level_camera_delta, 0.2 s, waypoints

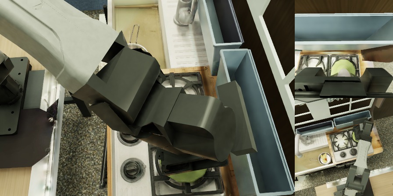R 60 464 122, 54 84 3, 6 -1 -100, 40. Camera 524, -1 89 46, 100 1 0

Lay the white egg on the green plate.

R507514502501499503493
